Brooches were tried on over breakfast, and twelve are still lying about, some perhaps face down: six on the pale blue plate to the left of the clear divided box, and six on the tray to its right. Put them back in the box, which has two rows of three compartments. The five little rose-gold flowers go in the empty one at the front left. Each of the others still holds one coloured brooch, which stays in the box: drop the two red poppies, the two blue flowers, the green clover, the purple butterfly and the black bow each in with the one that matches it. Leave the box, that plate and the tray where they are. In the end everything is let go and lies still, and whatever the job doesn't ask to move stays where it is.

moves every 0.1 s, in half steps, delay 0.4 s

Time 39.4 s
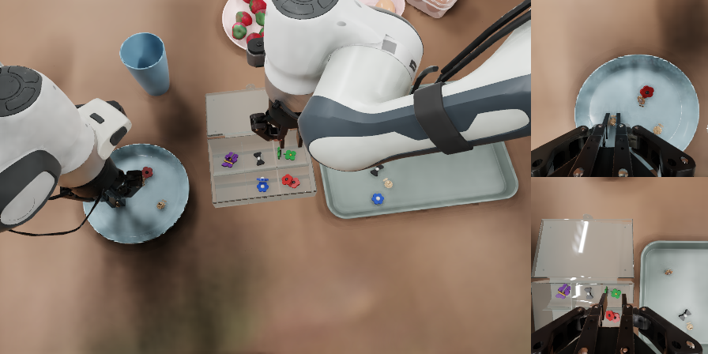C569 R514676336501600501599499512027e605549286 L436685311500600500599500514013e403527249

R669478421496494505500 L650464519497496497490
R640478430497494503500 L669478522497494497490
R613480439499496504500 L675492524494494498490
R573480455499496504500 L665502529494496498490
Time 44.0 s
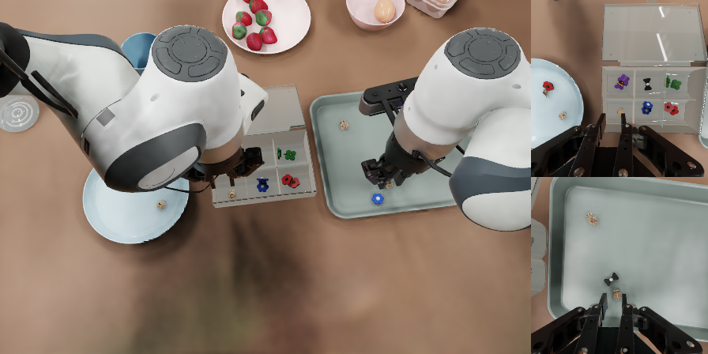C569 R556684320498600498597502524027e623531279 L481674316498600502599502511028e416532252

R505506507505496497500 L421488460499522492500
R506506508505496497500 L455486469501514493500
R506506508505496497500 L481488479501510493500
R506504508505496497500 L500492484499506492500
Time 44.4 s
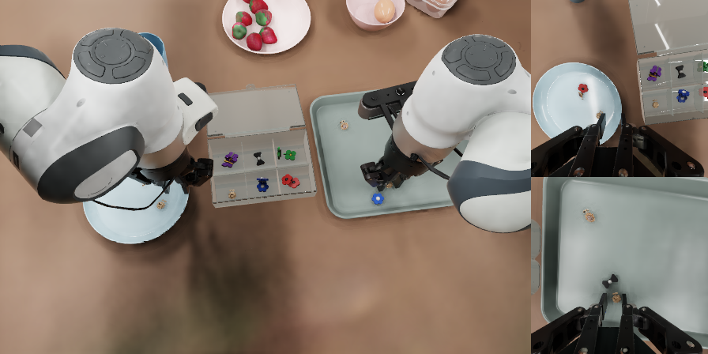C569 R556686320498600497597502525027e622533281 L462673313497600500600503496028e409527247

R505504507505496497500 L505494488499506492500
R505504507505496497500 L505498491499504492500
R503502505 L502498491499504492500
L501498493500502494500
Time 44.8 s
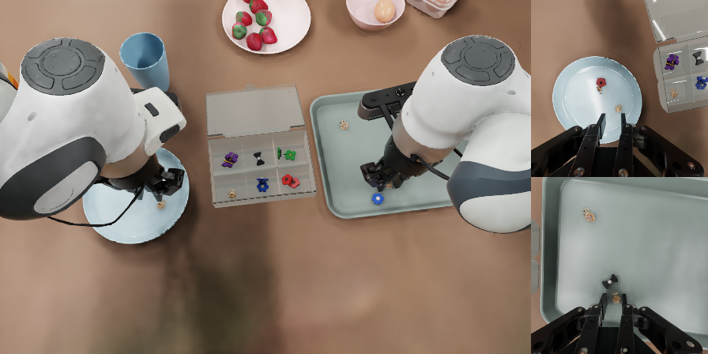C569 R556687320498600497597502525027e622533281 L454672310497600500599503490028e406524242

L497496495
L500496497
L501496498
hold
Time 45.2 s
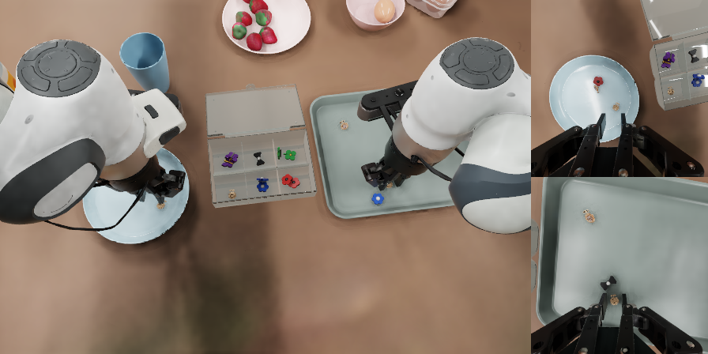C569 R557687321500600499596501528027e622533281 L455672309499600500599501489028e405524242

hold
hold
hold
L503510505
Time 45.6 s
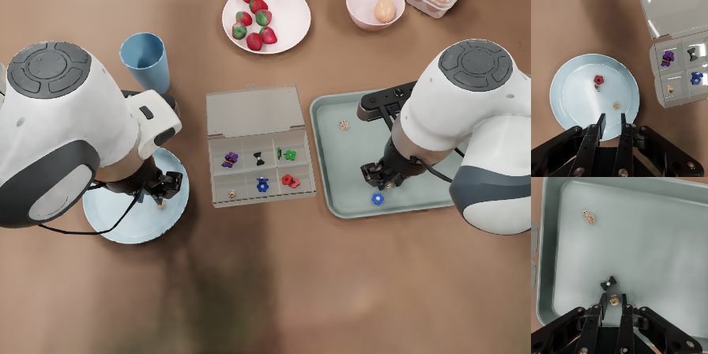C569 R556687321500600500596500527027e621533281 L454672308500600500599500489028e405523241

L505518510
L507534514
L508550518
L507564517
L504574517
L505572515
L507564514
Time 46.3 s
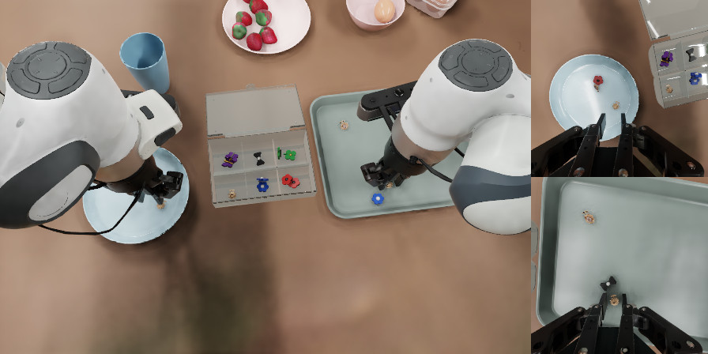C569 R556687321500600500596500527027e621533281 L454672308500600500599500489028e405523241

L509552513
L508542515
L508532515
L507528517
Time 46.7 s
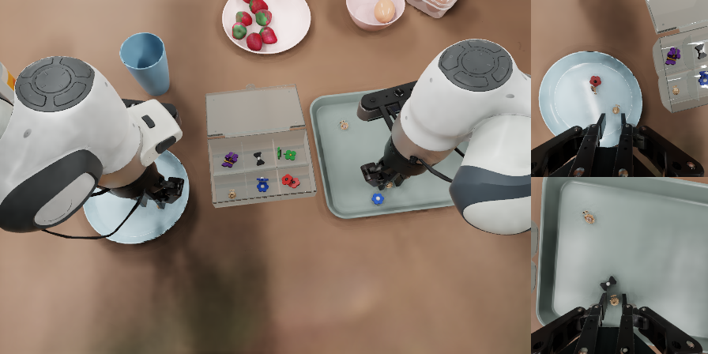C569 R556687321500600500596500527027e621533281 L454679308502600500599498488028e405526246

L507526517
L507526517
L507526514
L507526514
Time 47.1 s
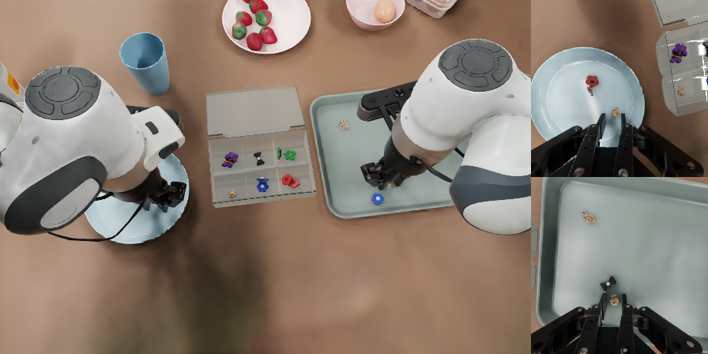C569 R556687321500600500596500527027e621533281 L454682308502600499599498488028e406528250

L507524514
L507524514
L507524514
L508522512
L508518509
L505510507
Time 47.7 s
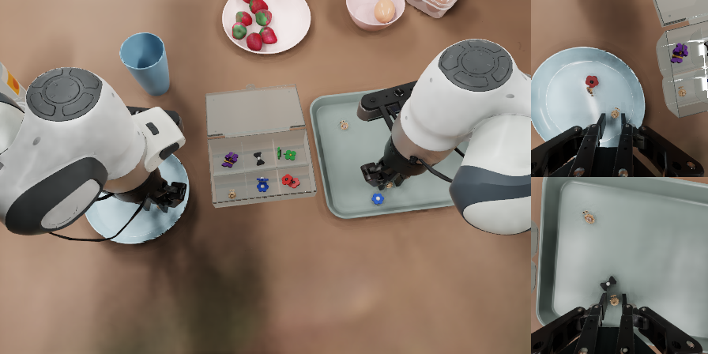C569 R556687321500600500596500527027e621533281 L454683308502600499599498488028e407528250

L500504503
L497504497
L495502496
L495502496
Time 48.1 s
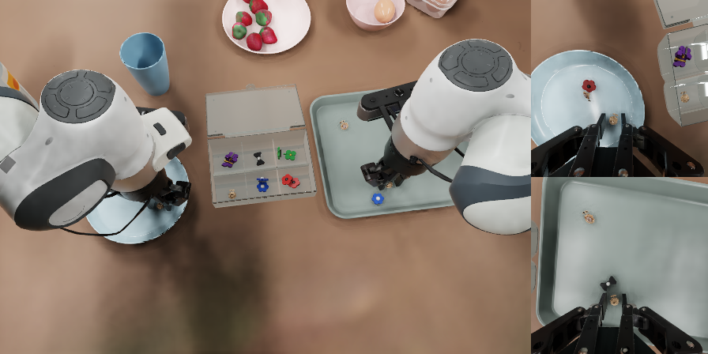C569 R556687321500600500596500527027e621533281 L455685310500600500599500488028e408530253

L495502496
L495502496
L495502496
L495502496
L495502496
L495502496
L495502496497500500471
L495502496497500500471
L494502495497500500473
L492504493497500500486
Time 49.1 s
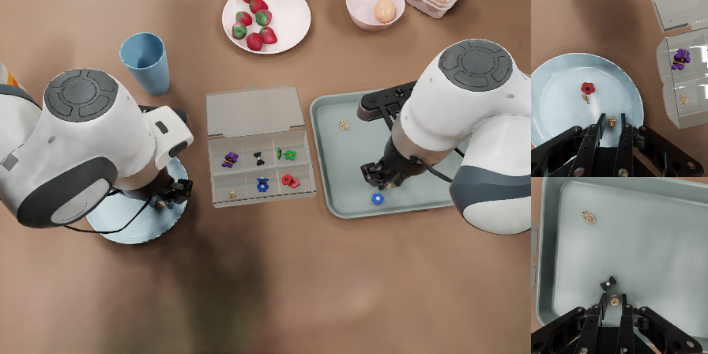C569 R556687321500600500596500527027e621533281 L455685311500600500599500489028e408530253

L492500491497500500486
L492498491497500500486
L491478489
L491460487
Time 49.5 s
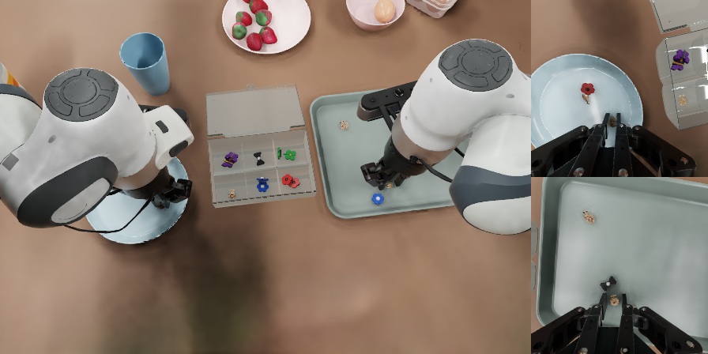C569 R556687321500600500596500527027e621533281 L456685311500600501599500489014e408530253

L502438491497498500490
L517416496500494500490
L556410512501488498490
L587410522504482498490
L618428528504474498490
L641446529503470497490
L645462528501470496490
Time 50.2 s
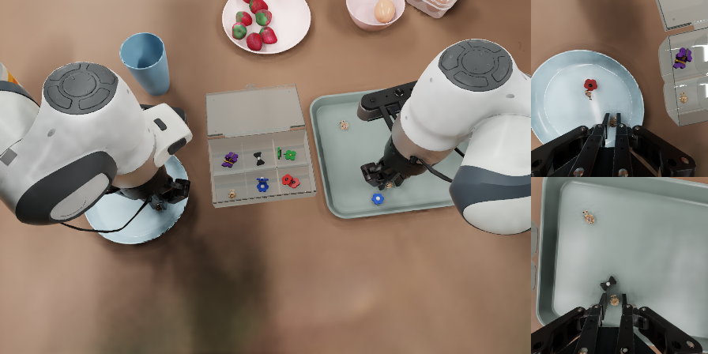C569 R556687321500600500596500527027e621533281 L456683310499600498600501491014e407529252

L642478528500472494490
L614492527498476496490
L587500528500482497490
L556510524500488497490
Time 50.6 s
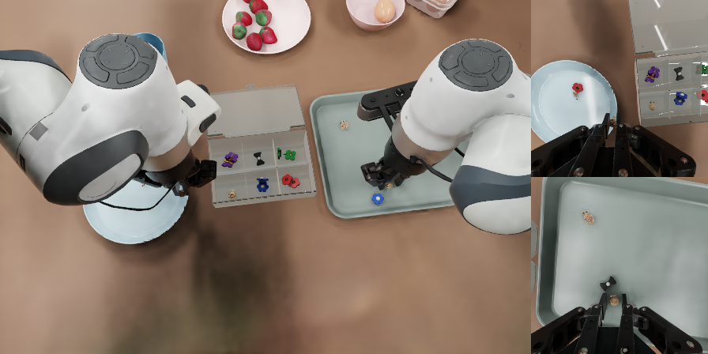C569 R557687321500600500596500527027e621533281 L469675313498600500600502503014e410529250

L535516520501494498490
L524516515
L522514514
L522504514505500497490
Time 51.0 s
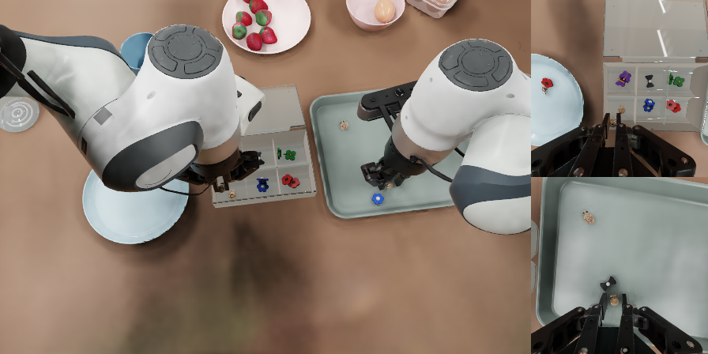C569 R557687321500600500596500527027e621533281 L483676315499600499599501514014e416534255

L525496514508500497490
L524484515508500497490
L524478515508500497490
L525472517508500497490
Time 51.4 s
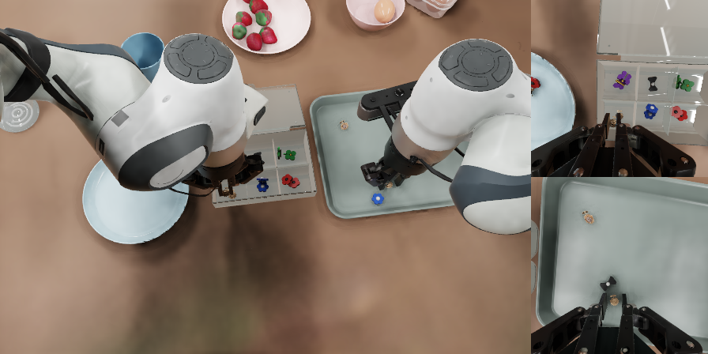C569 R557687321500600500596500527027e621533281 L484683315498600496599502516014e419538259

L525472517508500497490
L525472517508500497490
L524472515508500497490
L519476511507500498490
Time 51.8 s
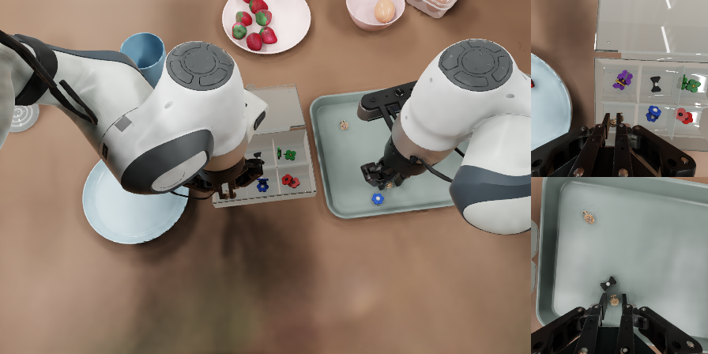C569 R556687321500600500596500527027e621533281 L484685315498600496599502516014e419539260

L510480506
L502484504
L494488500
L493492499
L493496496
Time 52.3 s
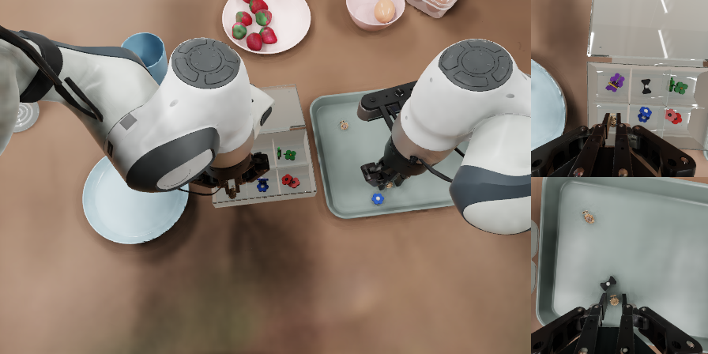C569 R557687321500600500596500527027e621533281 L487683317500600499599501517014e420539259

L492500493
L494500492
L494500492
L495500496
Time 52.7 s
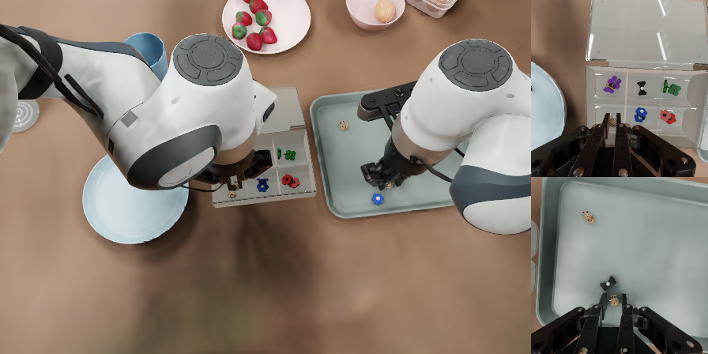C569 R557687321500600500596500527027e621533281 L488681318500600500599500517014e420538259

L497498497
hold
hold
hold
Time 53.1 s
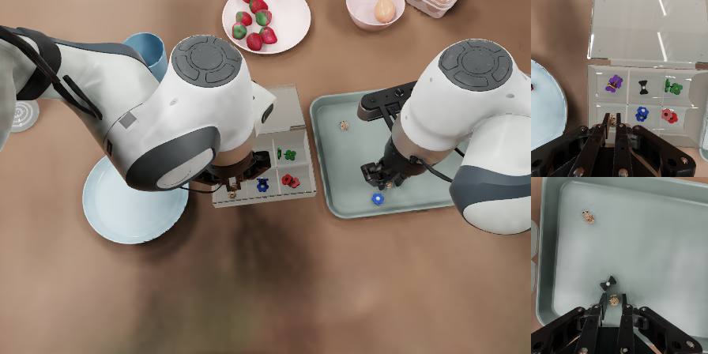C569 R557687321500600500596500527027e621533281 L487682318500600500599500517014e420538258

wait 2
R500500500500500500472 L498502499498500499514
R500500500500500500472 L498502499498500499506
R500500500500500500473 L497492497498500499506
R498502499500500500487 L497482497
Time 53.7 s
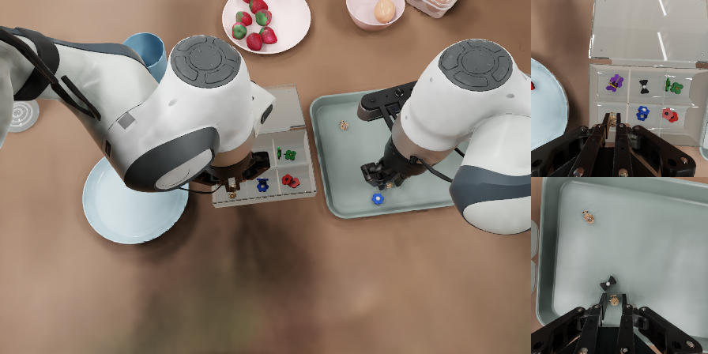C569 R557687321500600500596500527027e621533281 L487681317500600500599500517014e420538258

R501498498500500500487 L493462496498504499500
R503496497500500500487 L485448495498506499500
R504476495 L460448494498518499500
R507458495 L434454493497528497500
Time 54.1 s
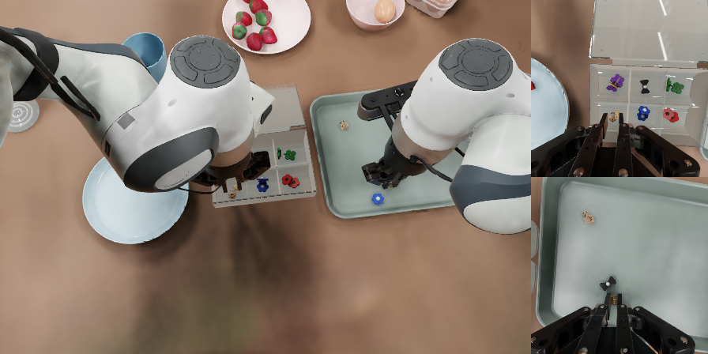C569 R557687321500600500596500527013e622533281 L486681317499600500599501517020e420537258

R497434497 L397470490497540497500
R489412498 L372484489495550496500
R454412498500504500490 L352492488495558496500
R425420496499506502490 L346496488495562493500
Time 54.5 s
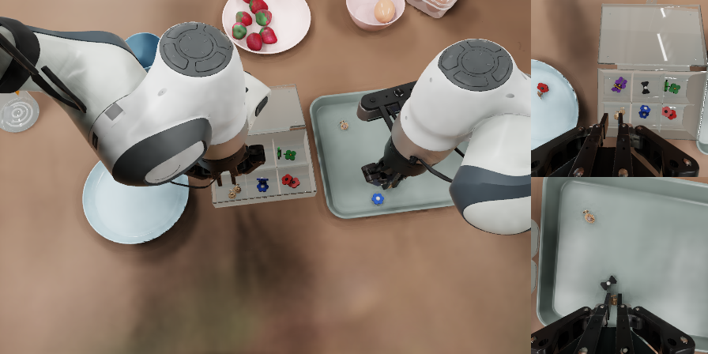C569 R556687320500600499596500527013e622532280 L483675318499600501599501513019e417534255

R385448493499510502490 L353494487497560492500
R355472491499512502490 L361492486499558492500
R325494486497516503490 L389488488499550492500
R305512487496516502490 L413484491501544493500
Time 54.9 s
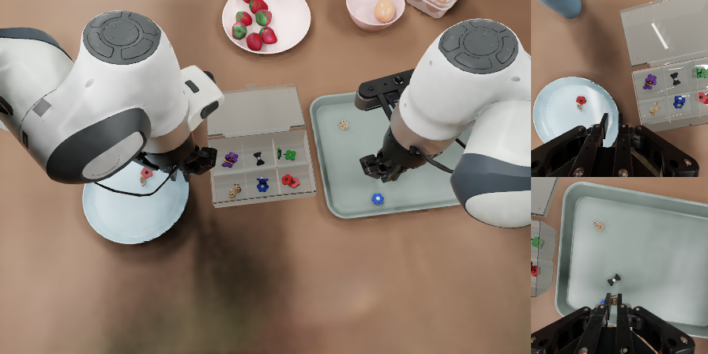C569 R553677321501600500596499527013e624530277 L462673319497600500599503488019e408529251

R297522493494516500490 L453484494501530493500
R297528502496516499490 L484486497501520493500
R309528510498516499490 L506490500502512491500
R324526511501514498490 L517492502502508491500
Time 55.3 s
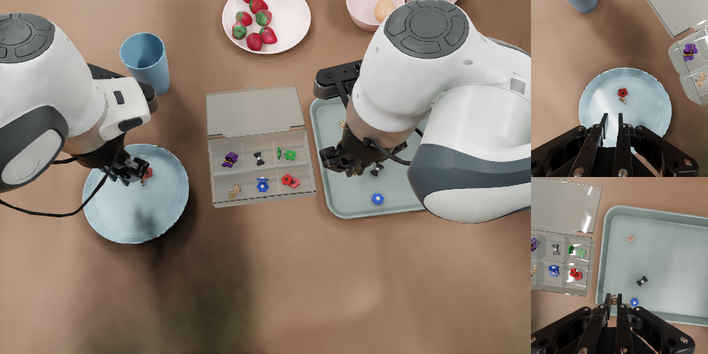C569 R534669319500600501597500523013e619532276 L438674317497600499592502461019e400525246

R352524512501512498490 L519494503502506491500
R375522513501510498490 L516494503501504493500
R412530514503508500490 L515494505501504493500
R440538514503506500490 L515494505501504493500
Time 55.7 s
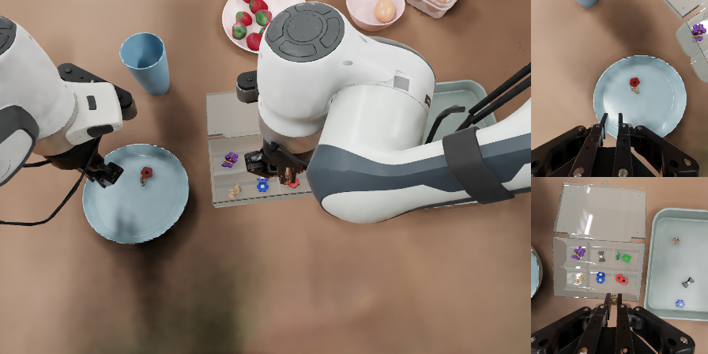C569 R507670317499600499599501517013e605544280 L432672316497600499588502453019e398523243

R467548511 L512494505502504494500
R479552509 L507496504
R488546505
R488540505
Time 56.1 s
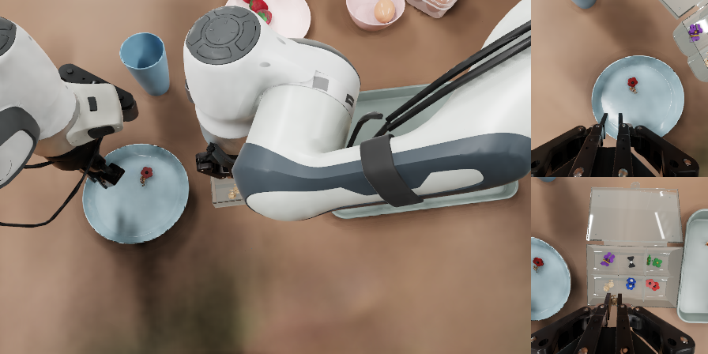C569 R490672317499600498599501514013e595556281 L433672316498600499588501452019e398523243

R486528504506502500490
R485520505507502501490
R483514504506502502490
R483510504506502502490
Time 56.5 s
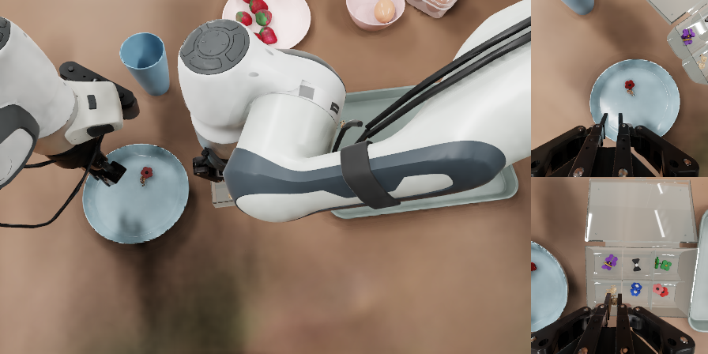C569 R489678318500600497599500513013e593562282 L434672317500600500587500451019e398523242

R483510507506502502490
R485510505506502502490
R485510505506502502490
R486510504506502502490
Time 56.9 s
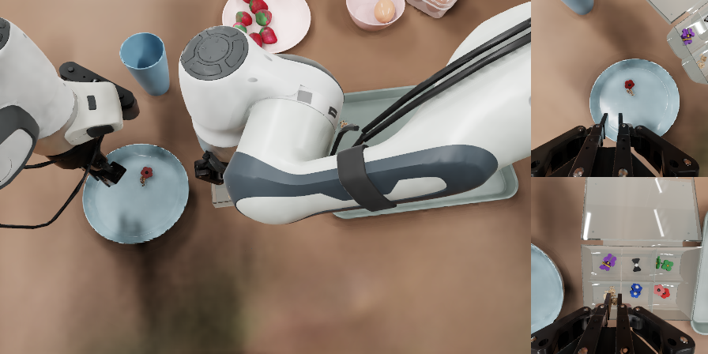C569 R490680318501600497599499513013e592563282 L434672317500600500587500451019e398523242

R489508501
R493504502
R497500503
R500498506
R502498504
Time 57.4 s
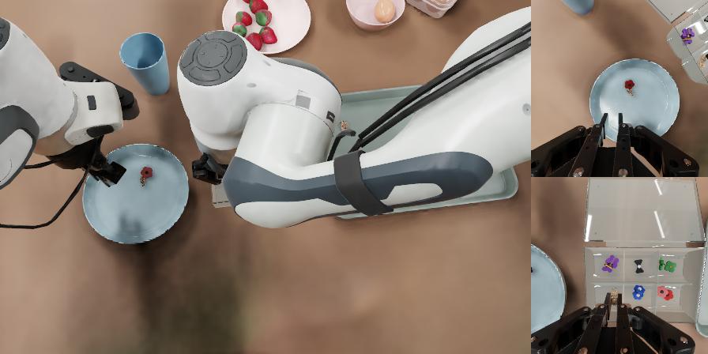C569 R488681318500600499599500512013e591564281 L434672317500600500587500451019e398523242

hold
hold
hold
hold
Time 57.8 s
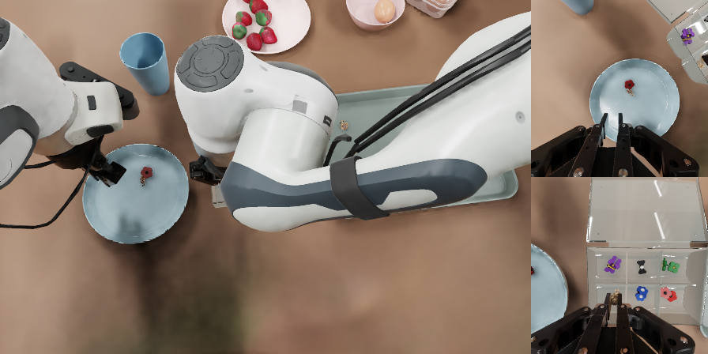C569 R487681318500600500599500512013e590564281 L434672317500600500587500451019e398523242

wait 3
R504500498498500499514 L500500500500500500510
R505500497498500499507 L500500500500500500510
R505490497498500499507 L500500500500500500510
R508480497
R514462496 L509500502
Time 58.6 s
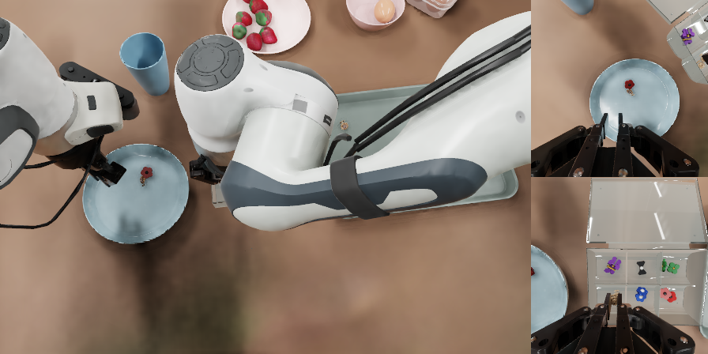C569 R487681319500600500599500512013e591564281 L434672317500600500587500451020e398523242

R521444494 L517500504
R549440492 L535502509
R578442486 L554504515
R623458477 L562514520
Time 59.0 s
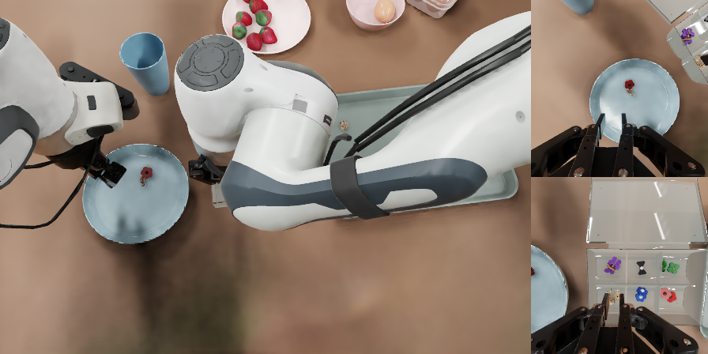C569 R487681319500600500599500512020e591564281 L434672317500600500587500451030e398523242

R654470472498496499500 L568526522
R685478464 L554544520
R707480459497494500500 L535558520
R717478457497494500500 L520568520
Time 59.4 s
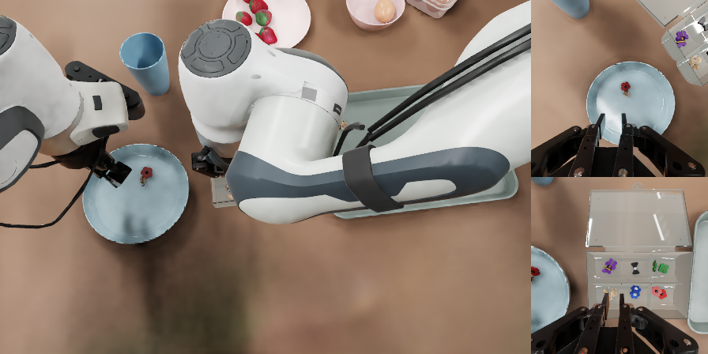C569 R491676320500600501599500511020e594558280 L437671317501600501587500450030e399523242

R720476457497494500500 L509570521
R703476458 L504566520
R684476458 L506560518
R647478461 L507550517
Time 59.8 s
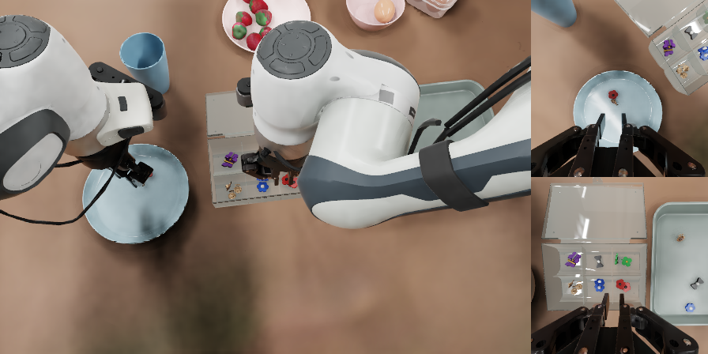C569 R512675318500600501599500511020e605544279 L444673317501600501587499450030e400525246

R618480465 L508542515
R576480470496498505500 L505534515
R544482477496498505500 L505530515
R523482483496498505500 L504526514
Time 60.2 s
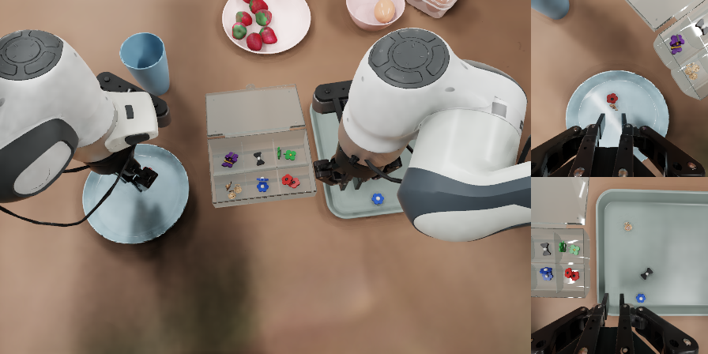C569 R539675316502600501599498513020e618532275 L444680318502600500587499450030e401528251

R513484485 L504524514
R510484488 L504524514
R510484488 L504524514
R512484489 L504524514
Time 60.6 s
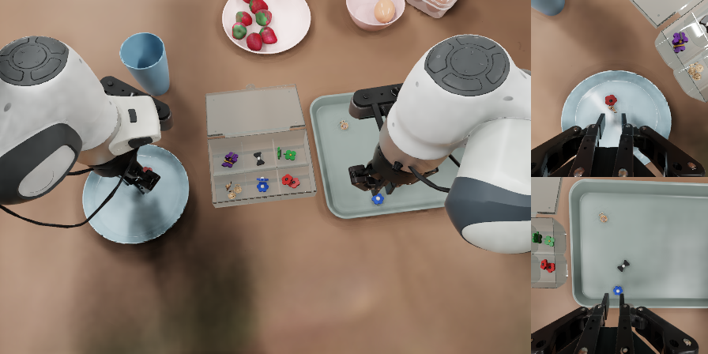C569 R550674313502600501599498513020e623527271 L445682317502600500587498450030e401529253

R509488492 L505522512
R507492495 L506516511
R503496497 L503510508
L500502506
